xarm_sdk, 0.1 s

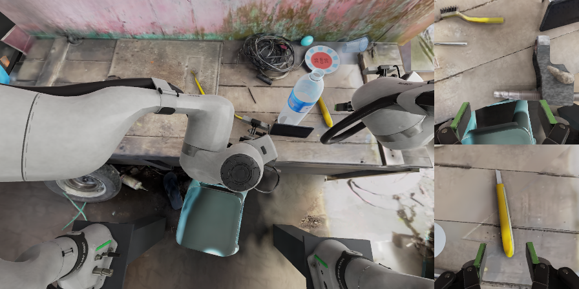R 560 -489 124, 42 5 -90, 14 -99 0, 57. L 373 -107 111, 36 -12 -92, -30 -95 1, 91. Camera 213 -36 727, 28 4 -96, 6 -100 -3
right.set_servo_cartesian([559.9, -489.4, 123.7, 179.7, -25.3, 8.0])
right.set_gripper_position(529)
left.set_servo_cartesian([372.8, -107.4, 110.8, 179.7, -22.5, -17.4])
left.set_gripper_position(850)

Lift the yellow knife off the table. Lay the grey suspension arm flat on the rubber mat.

right.set_servo_cartesian([570.9, -489.6, 110.4, 179.7, -25.8, 9.5])
right.set_gripper_position(527)
left.set_servo_cartesian([368.9, -139.0, 100.3, 180.1, -22.4, -18.5])
